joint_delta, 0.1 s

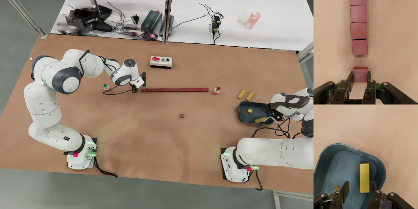R joints -8 -8 -34 -159 -8 152 36, 298 -764 96, 0 0 -100, -93 -36 0, 48. L joints -16 28 -18 -125 21 149 35, 459 213 20, 0 1 -100, -100 -10 0, 28. Camera -141 14 1178, 39 1 -92, 8 -100 2

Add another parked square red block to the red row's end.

R500500500500500500500501 L505502495506492497516473
